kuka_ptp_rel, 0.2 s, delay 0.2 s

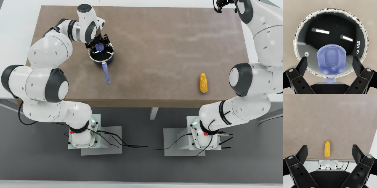R joints 0 -6 -3 -90 0 82 -3, 508 -417 411, -3 2 -100, 3 -100 -2, 87. L joints -8 -13 -9 -137 -2 127 -30, 456 301 131, 0 -1 -100, 30 -95 1, 88. Camera -227 22 1171, 33 0 -94, 2 -100 1

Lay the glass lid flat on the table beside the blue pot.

L: PTP_REL {A1 -0.01, A2 0.00, A3 -0.02, A4 -0.08, A5 -0.01, A6 0.06, A7 -0.02}
